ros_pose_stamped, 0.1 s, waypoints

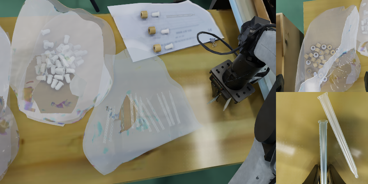R 346 -378 13, 0 0 -100, -87 -49 0, 12. L 279 291 314, 50 -1 -87, -1 -100 0, 98. Camera 9 -5 707, 44 -20 -88, -9 -98 18
right_pose: {position: {x: 0.3462, y: -0.3780, z: 0.0132}, orientation: {x: -0.863, y: 0.504, z: 0.002, w: 0.002}}
right_gripper: {position: 0.0123}
left_pose: {position: {x: 0.2787, y: 0.2914, z: 0.3136}, orientation: {x: 0.967, y: -0.003, z: 0.256, w: 0.002}}
left_gripper: {position: 0.0979}

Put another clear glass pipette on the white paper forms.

right_pose: {position: {x: 0.3468, y: -0.3773, z: 0.0122}, orientation: {x: -0.865, y: 0.502, z: 0.002, w: 0.004}}
right_gripper: {position: 0.0002}
left_pose: {position: {x: 0.2786, y: 0.2913, z: 0.3137}, orientation: {x: 0.967, y: -0.003, z: 0.256, w: 0.002}}
left_gripper: {position: 0.0982}
